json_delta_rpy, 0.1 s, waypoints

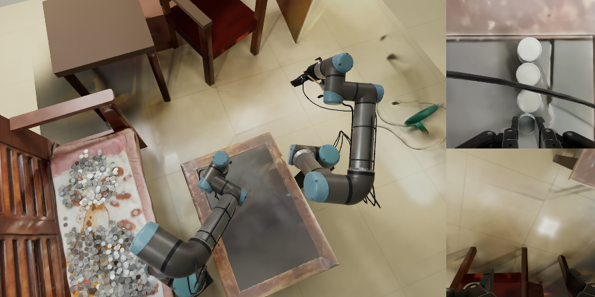R 373 -540 438, 50 -3 -86, 2 100 -3, 87. L 304 22 102, 0 0 -100, 94 -34 0, 23. Camera 6 259 1505, 28 -24 -93, -64 -76 0

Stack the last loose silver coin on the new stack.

{"left": {"position": {"x": 0.1, "y": -1.2, "z": 4.2}, "rotation": {"roll": -0.3, "pitch": -0.1, "yaw": 0.1}, "grip": 0.00}}
